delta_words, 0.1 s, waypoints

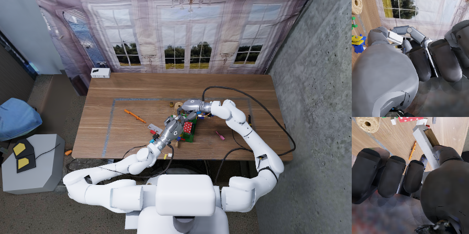R 43 1061 574, -29 94 -15, 51 2 -86, 13, tips -60 -149 230, -58 -168 230, -26 -135 139, -12 -143 129, 5 -151 122. L 9 1030 553, -14 37 92, 66 -66 36, 36, tips -71 145 219, -70 191 219, -32 147 125, -13 153 117, 9 153 118. Camera 1335, 1 88 48, 100 -1 0

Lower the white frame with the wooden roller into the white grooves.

R right 0 tipright 1 close 13t500500500r500500500 L right 1 up 2 near 6 tipaway 0 open 3t500500500i500499500m500500500
